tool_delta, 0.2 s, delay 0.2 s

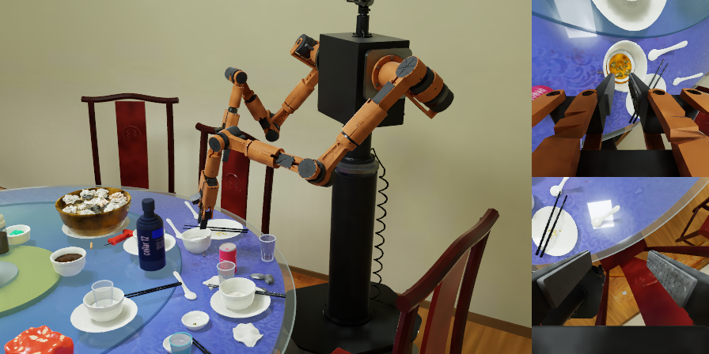R -175 706 2146, -24 96 -11, -36 1 93, 72. L -210 792 1728, -20 93 30, -32 -35 88, 20. Camera 909, 0 34 94, 100 0 0

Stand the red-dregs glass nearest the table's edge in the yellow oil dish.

R500500500500500500500 L451470470500499551518
